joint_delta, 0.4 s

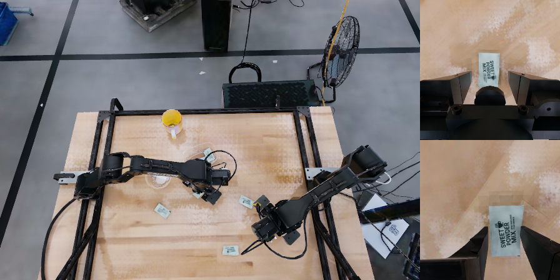R joints 32 90 50 -50 -1 -7, -128 -254 37, 1 -1 -100, 78 62 0, 33. L joints 1 132 105 -64 0 -50, -2 23 23, -1 2 -100, 63 78 1, 52. Camera -211 -28 996, 40 0 -91, -2 -100 -1

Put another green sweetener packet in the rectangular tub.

R500500500500500500495 L497506495510500496501
